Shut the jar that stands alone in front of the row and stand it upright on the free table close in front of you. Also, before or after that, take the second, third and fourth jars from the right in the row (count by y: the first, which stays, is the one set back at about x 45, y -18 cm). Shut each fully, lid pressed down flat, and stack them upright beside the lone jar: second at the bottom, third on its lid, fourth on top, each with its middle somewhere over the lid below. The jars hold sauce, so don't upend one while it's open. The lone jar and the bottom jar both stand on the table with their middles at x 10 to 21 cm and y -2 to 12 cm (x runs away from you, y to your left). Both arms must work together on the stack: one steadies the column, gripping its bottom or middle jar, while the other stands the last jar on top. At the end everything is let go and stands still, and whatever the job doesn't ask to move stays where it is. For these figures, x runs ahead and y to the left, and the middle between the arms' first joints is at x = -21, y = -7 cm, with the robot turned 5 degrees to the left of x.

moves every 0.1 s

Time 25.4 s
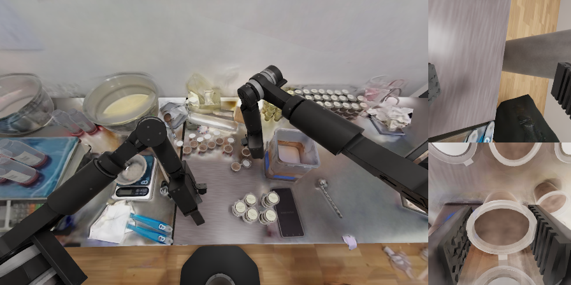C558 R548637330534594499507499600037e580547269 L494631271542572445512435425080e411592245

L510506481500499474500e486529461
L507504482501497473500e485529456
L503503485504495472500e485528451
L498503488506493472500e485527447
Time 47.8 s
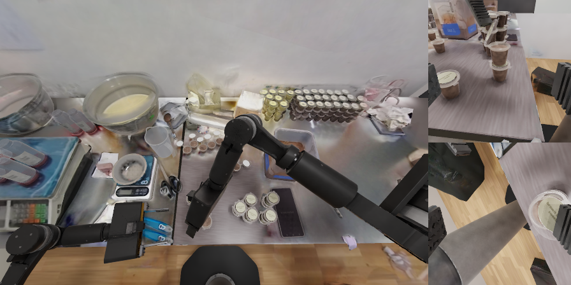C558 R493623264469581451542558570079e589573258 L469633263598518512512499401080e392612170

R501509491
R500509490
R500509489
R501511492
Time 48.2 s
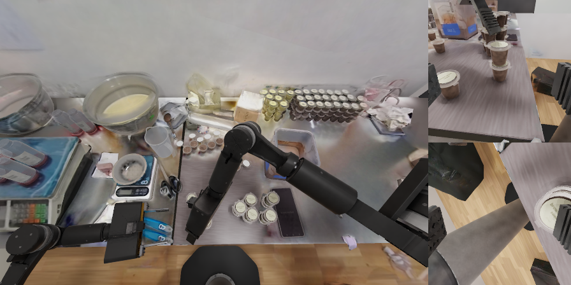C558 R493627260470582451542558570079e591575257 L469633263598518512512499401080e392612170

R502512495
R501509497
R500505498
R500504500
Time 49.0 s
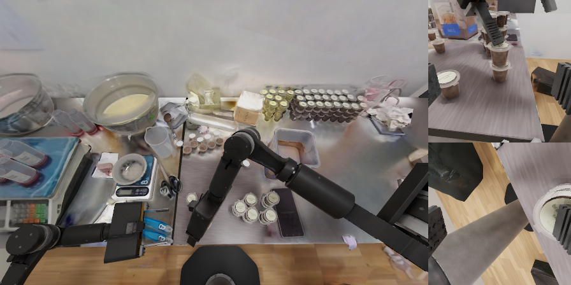C558 R493630259469581451542558570079e591576256 L469633263598518512512499401080e392612170

R499491501e501492507
R500492502
R500491501
R500490501
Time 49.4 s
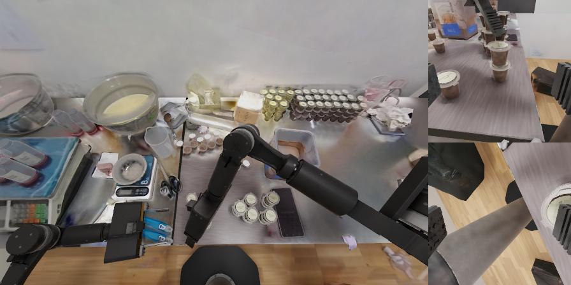C558 R492626259470582451542558570079e591574257 L469633263598518512512499401080e392612170

R500490501
R501491501500500500480
R501491501500500500480
R500494501501500500493
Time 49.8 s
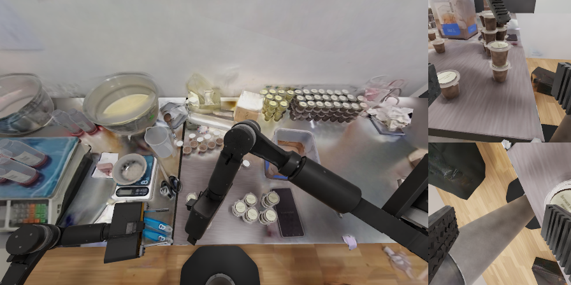C558 R493623259470582451542558570061e592573258 L469633263598518512512499401080e392612170

R500498501
hold
hold
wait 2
R500501503500501499500e498499500
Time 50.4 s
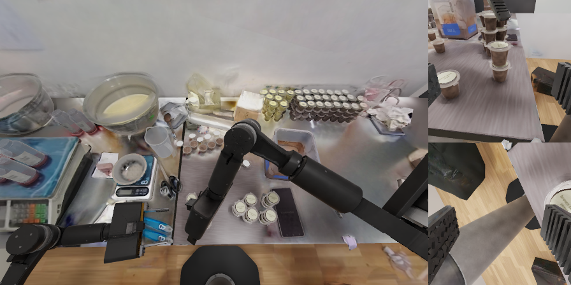C558 R493623259470582451542557570060e592573258 L469633263598518512512499401080e392612170

R500504511501506496500e497500499
R502508523502514492500e496501498
R503511532503520490500e495503497
R506513540504525488500e494504496
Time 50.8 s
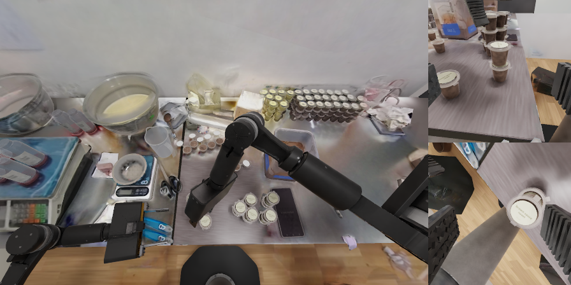C558 R494626271471588463565547560060e590574258 L469633263598518512512499401080e392612170

R510515545504529486500e492504495
R515516549504533485500e491504495
R520516550504536485500e492504495
R526516549503537486500e492504495
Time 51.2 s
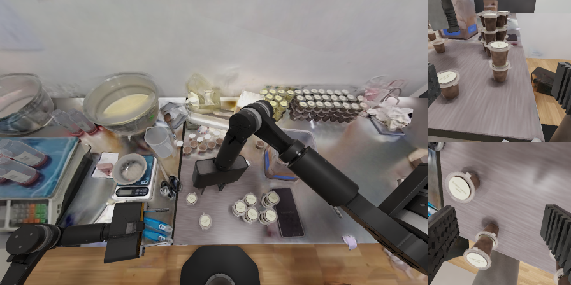C558 R502633293479596483595525520060e587575256 L469633263598518512512499401080e392612170

R531516546503537486500e492504494
R533515541504536487500e492504495
R533513535504533488500e493503495
R532512528503529490500e494502496
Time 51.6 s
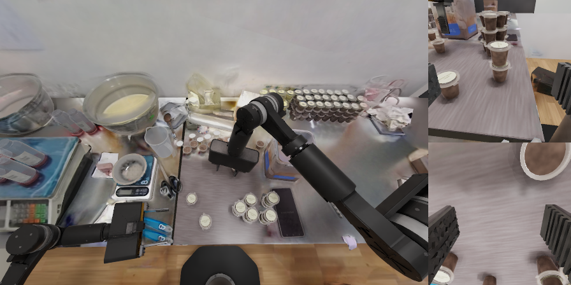C558 R517639310493600497595506469060e584576254 L469633263598518512512499401080e392612170

R528509521502524492500e495502497
R521507514502517494500e496502497
R511504508501510497500e497501498
R504502502500503499500e499501499
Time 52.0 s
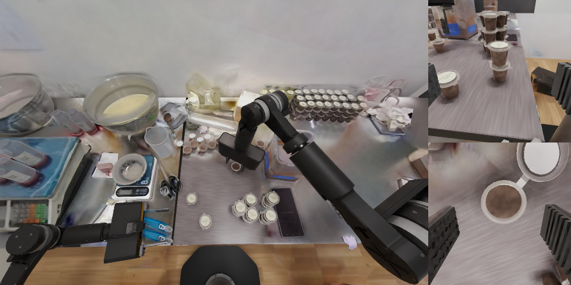C558 R524642316500600501586500450060e583577253 L469633263598518512512499401080e392612170

hold
hold
hold
hold
R502504501 L505501500500500500478
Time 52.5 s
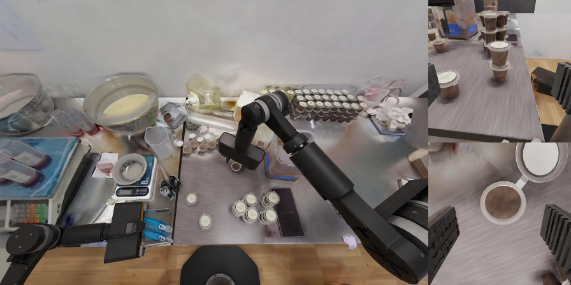C558 R524642316500600501586500449060e583577253 L469633263598518512512500401074e392612170

R505507503 L511503500500500500478
R505507503 L511503500500500499491
R502508501 L511502501
R500509500 L512503502
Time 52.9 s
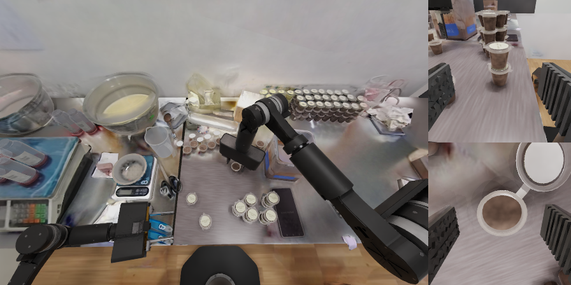C558 R525645317500600501586500449060e583577253 L474634264598517512512500401060e395612170

R499510499e505497504 L513504501
R498510499e505497505 L513504501
R502510501 L512504501
R501510500 L512504501
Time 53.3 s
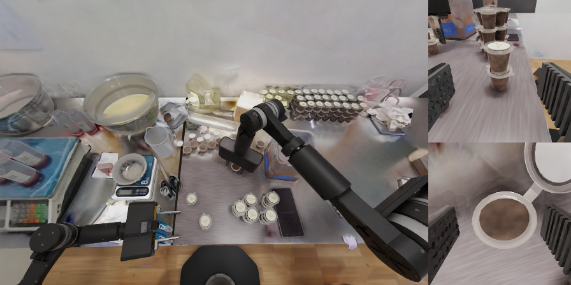C558 R525649317500600501586501450060e584577254 L479636264598517512512500401060e398613171

R500506500500500500465 L513504500
R500502500500500500465 L513504500
R500500500500500500481 L513504501
R500500500500500500489e505497505 L513503501
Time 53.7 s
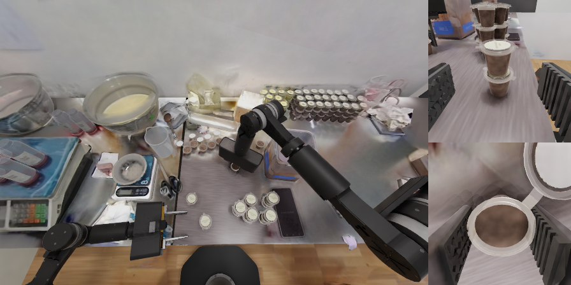C558 R524650316499600500586501449037e584576254 L484638265598517512512500401060e401614172

R500500500500500500489e506496505 L513503501
R503500501500500499489 L513504501
R501495501 L511503501
R500491501 L509502500
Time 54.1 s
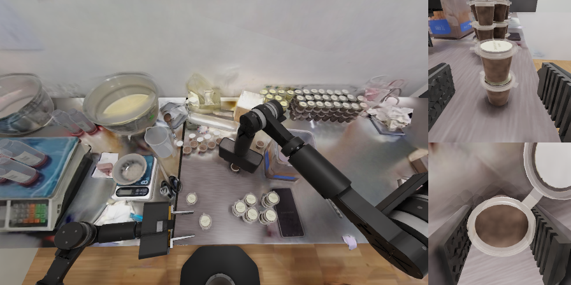C558 R525650316500600500586500450037e585576255 L488640265598517512512500401060e404614172

R500490502 L508502500
R500492502 L506501501
R500493501 L506500501
R500492500 L507501501
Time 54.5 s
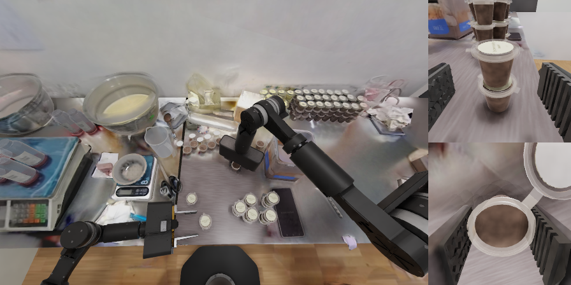C558 R525647317500600500586500450037e586575256 L491640265598517512512500401060e406614173

R500492500e509495507 L507501501
R500494500e509495507 L506500500
R502494502 L505500500
R501495500 L505501501
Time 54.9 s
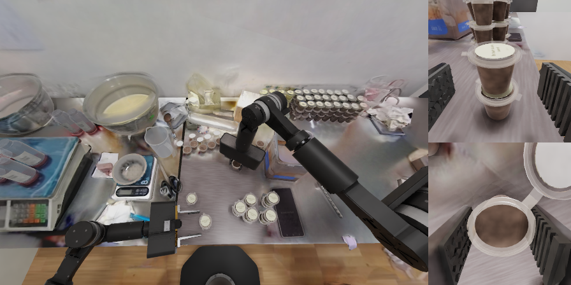C558 R525644317500600500586500450037e587574257 L493641266598517512512500401060e407615173

R500495500 L505501501
R500495500 L505500500
R500496500 L504500500
R500497500 L503500500
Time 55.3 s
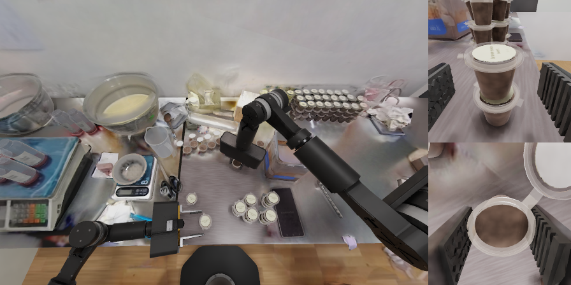C558 R525642317500600500586500450037e588573258 L495641266598517512512500401060e408615174

R500497499 L503500500
R500497500e507495506 L503500501
R499497500e507494506 L503500501
R501497501 L502500500
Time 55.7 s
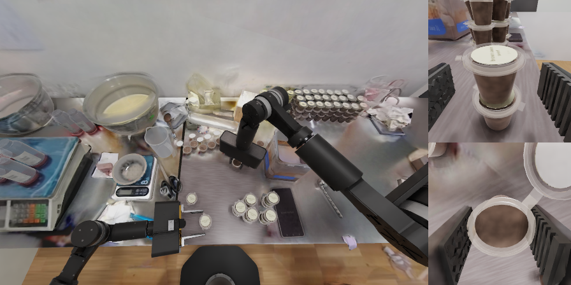C558 R525641317500600500586500450037e589572259 L496641266598517512512500401060e409615174

R501498500 L502500500
R500498500 L503501500
R500498500 L503501500
R500497499 L503500500
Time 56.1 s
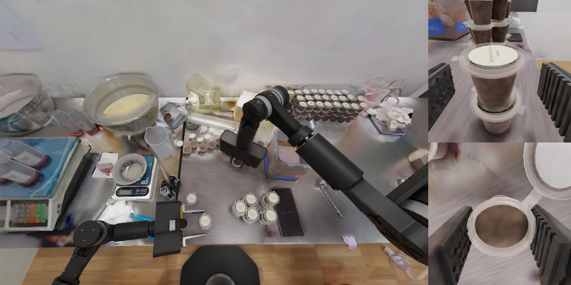C558 R525640317500600500586500450037e589572259 L497641266598517512512500401060e409615174

R500497499 L502500501
R500497500 L502500501
R500498500 L503500500
R500498500e506495505 L503500500
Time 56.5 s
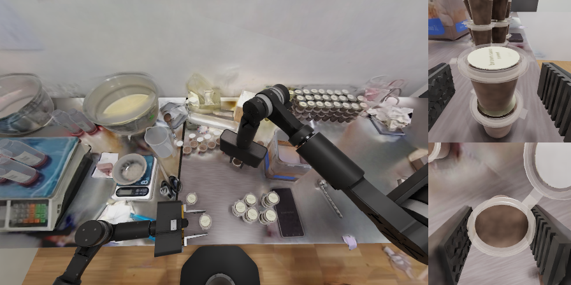C558 R525639317500600500586500450037e589572259 L498641266598517512512500401060e410615174

R500498499e507495506
R502498500 L501500500500500500466
L501499500500500500466
L500499500500500500481
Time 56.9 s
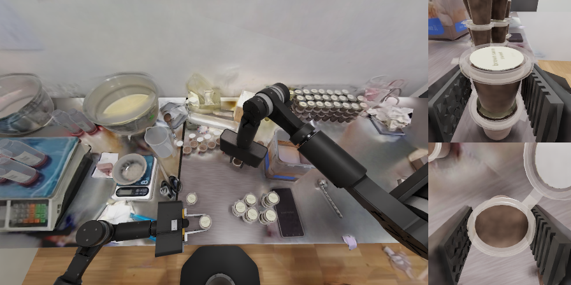C558 R525639317500600500586500450037e590571260 L498642266598517512512500401036e410615174

L500500500500500500490
L500500500500500500490
L500500500500500500490
hold
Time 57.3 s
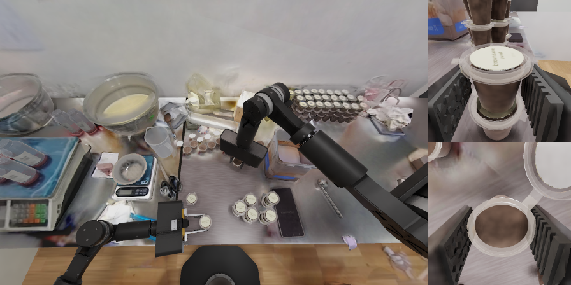C558 R525638317500600500586500450037e590571261 L498642266598517512512500401036e410615174

hold
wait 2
R496499497500497500490e500501499
R488496489501489501490e499501498
R477491477501478501490e498502497
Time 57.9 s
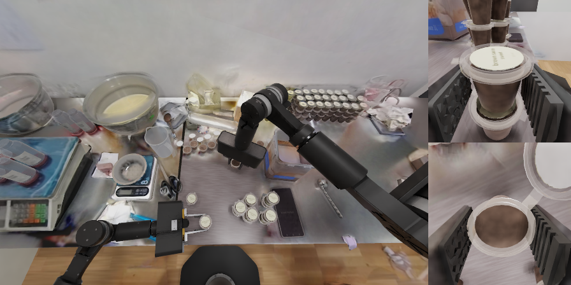C558 R522637314499600501592501460037e590571260 L498642266598517512512500401036e410615174

R469487464502469501490e495502496
R464485453502462501490e495502496
R464486442501457500490e493502496
R467487435501455499490e492502495
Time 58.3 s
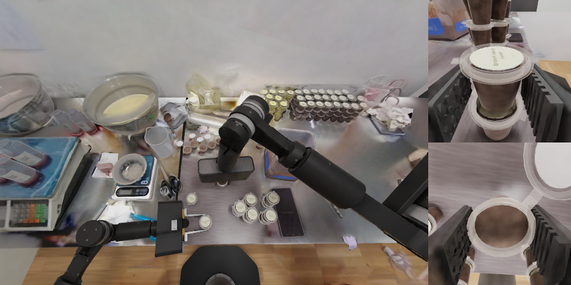C558 R509631293498600502598502517037e589572259 L498642266598517512512500401036e410615174

R473489433501455499490e494502495
R481492435500458499490e495502496
R489494442500464499490e496502497
R494496455500472499490e497501498
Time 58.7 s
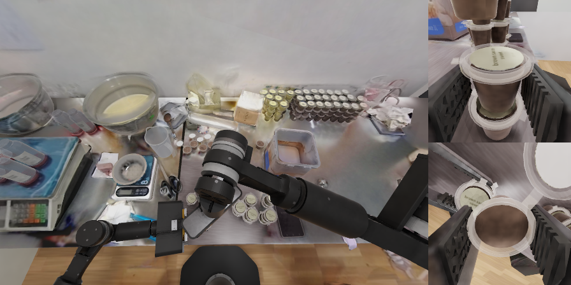C558 R503628267499600501573500568037e587572257 L498642266598517512512500401036e410615174

R497498472500483499490e498500499
R499499489500494500490e499500499
R499499498
hold
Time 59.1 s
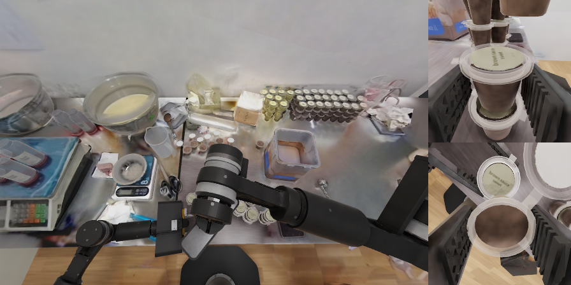C558 R502628262499600501566500575037e586572257 L498642266598517512512500401036e410615174

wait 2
R496501504
R493502509
R495501507
R494501506
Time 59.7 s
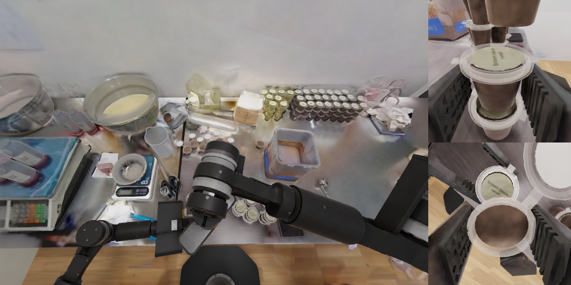C558 R500629264500600500566500575037e585572257 L498642266598517512512500401036e410615174

R493503507
R494507504
R496510500
R499509500
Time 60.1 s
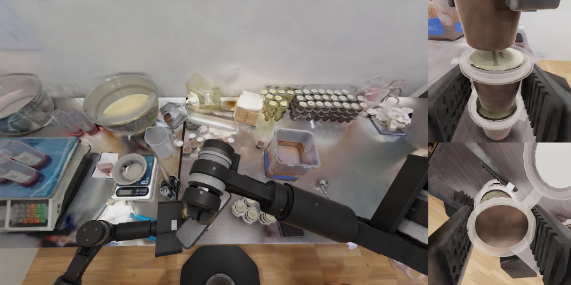C558 R498631266499600501566500575037e583571257 L498642266598517512512500401036e410615174

R501507500
R501504500500500500519
R501502500499500500519
R500500500500500500509
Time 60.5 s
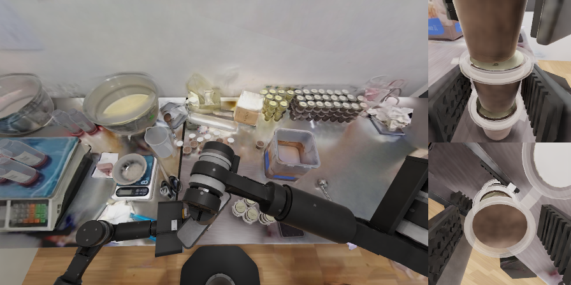C558 R498633266500600500566500576055e583572256 L498642266598517512512500401036e410615174

R500500500
hold
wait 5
R502498500493498504524
R503495501487496509524
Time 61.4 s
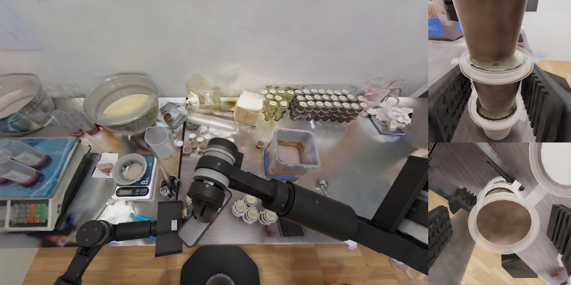C558 R498632266495600494563508577074e585573256 L498642266598517512512500401036e410615174

R507496505486496510510
R508499506486496510500
R505501507486497510500
R501502508486497510500e511500503
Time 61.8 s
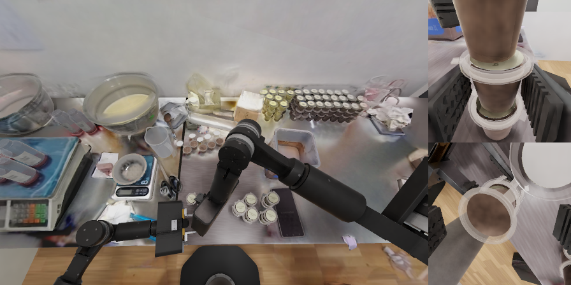C558 R500631267482594472554534577079e592575257 L498642266598517512512500401036e410615174

R498501508486496511500e504497504
R497501509486496510500
R493500509489497508500
R490499509492498506500
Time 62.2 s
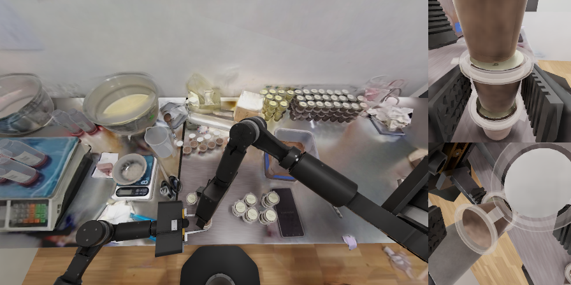C558 R498632270472584454544554572079e591573258 L498642266598517512512500401036e410615174

R488499507495499503500
R487500506
R488496504
R490492503
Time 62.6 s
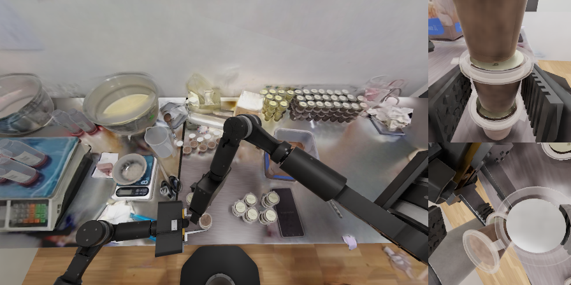C558 R493631273471582451543557570079e585570259 L498642266598517512512500401036e410615174

R495488503
R499486503
R500491502
R500491501
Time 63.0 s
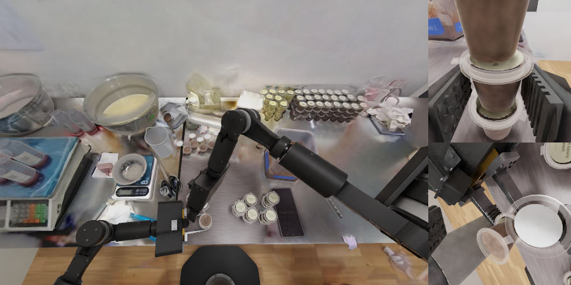C558 R492627273471582451542557571079e584568260 L498642266598517512512500401036e410615174

R501489501
R501487501
R501487500e506494506
R500487499e506494506
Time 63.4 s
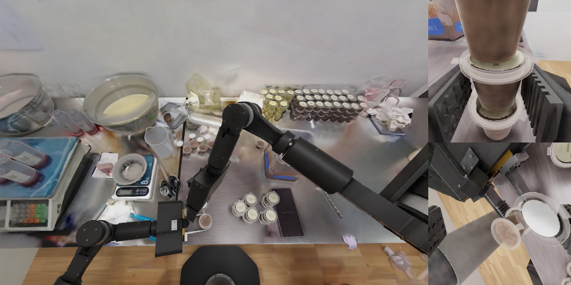C558 R492621273470582451542557570079e585566261 L498642266598517512512500401036e410615174

R502488498
R502489494
R503491492
R501492491
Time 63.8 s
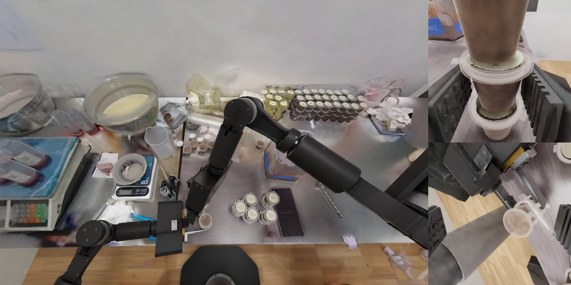C558 R493617271470582452542557571079e587566262 L498642266598517512512500401036e410615174

R500492491
R500493489
R500495488
R500498488
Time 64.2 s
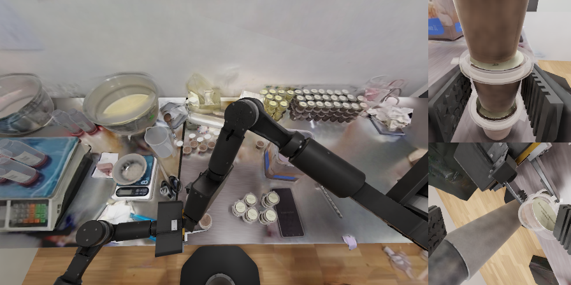C558 R493614266470582452542557571079e589568262 L498642266598517512512500401036e410615174

R500500488
R500505489e507503500
R500508490e507503500
R501509490
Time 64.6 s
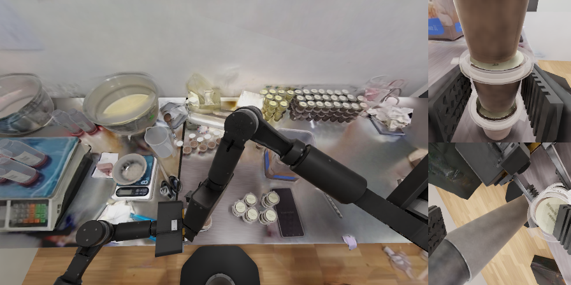C558 R493616262470582451542557571079e591570261 L498642266598517512512500401036e410615174

R500508489
R501511492
R502514496
R501509498
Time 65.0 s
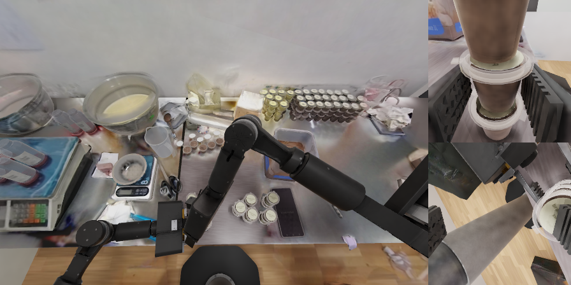C558 R493620259470582452542557571079e592572259 L498642266598517512512500401036e410615174

R501504499
R500503500
R500504500
R500505500
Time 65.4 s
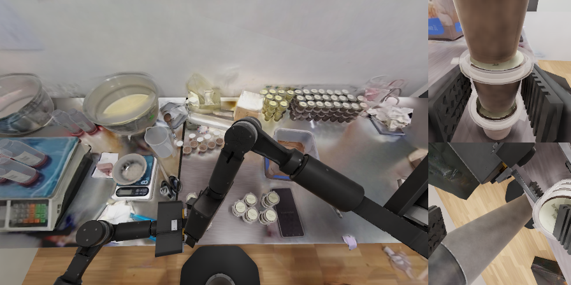C558 R493621259470582451542557571079e592573259 L498642266598517512512500401036e410615174

R499497500 L500500500500500500528
R499490500 L500500500501500500528
R499490500e502493506 L500500500500500500515
R498491500e502493506
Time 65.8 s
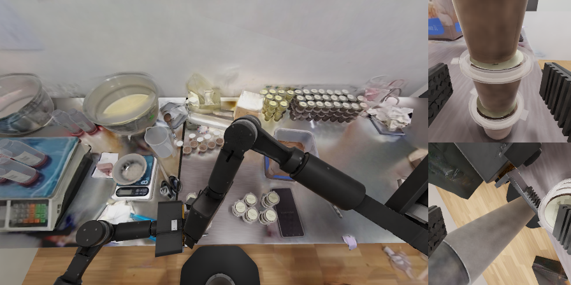C558 R493619259470582451542557570079e592571260 L498642266598517512512500401063e410615174

R499491501
R499490500
R500490500
R502490503 L494499499
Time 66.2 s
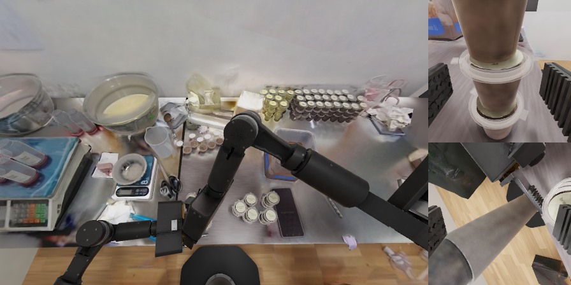C558 R493616259471582451542557571079e592570261 L498642266598517512512500401063e410615174

R504491506 L489499497
R504493506 L488500497
R504492505 L488499498
R503490505 L488498499
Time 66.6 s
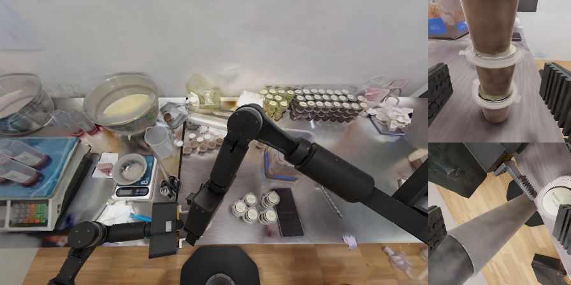C558 R494612260471582451542557571079e593568262 L493641265598517512512500401063e407615173

R502492504 L492499499
R501493503 L493499499
R501492503 L491499499
R502492503e504492506 L491499499e489499500
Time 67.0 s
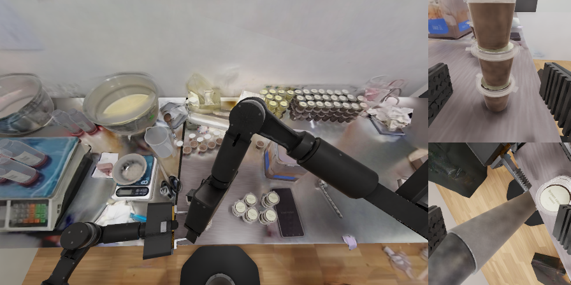C558 R495609261471582451542557570079e593566264 L490640265598517512512500401063e405614172

R502490503e505491507 L496497499
R503489504 L499494498
R501488503 L501491498
R500487502 L501491499
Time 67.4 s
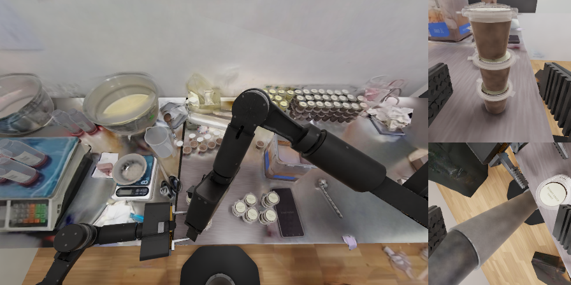C558 R496605262471582451542557571079e594563266 L490637264598517512512500401063e403614172

R499486502 L500491500
R499486501 L500490500
R499492500 L500494500
R499497500
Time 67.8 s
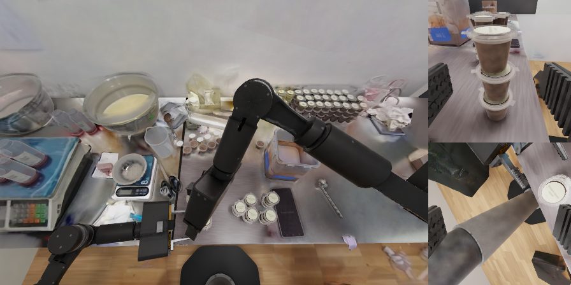C558 R496601263471582451542557571079e593562267 L490634264598517512513500401063e403614171

hold
hold
hold
hold
